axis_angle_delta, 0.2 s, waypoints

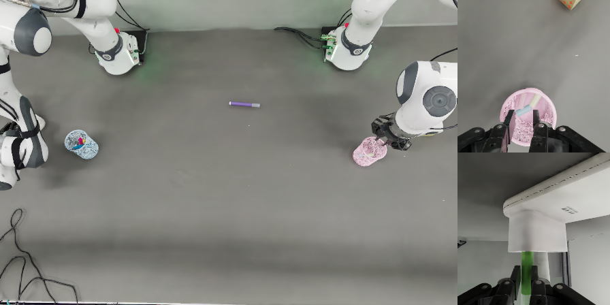R 324 -841 99, -90 -30 -33, 31 -95 1, 14. L 460 536 149, -13 12 -98, 71 71 -1, 23. Camera 832 34 1057, -34 -4 -94, -1 100 -4

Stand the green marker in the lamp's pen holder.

right position: 0.0 0.1 -0.2; rotation: -0.45 0.62 0.65 0.4; gripper: 0.0
left position: 0.0 0.0 0.0; rotation: -0.92 0.39 0.12 0.1
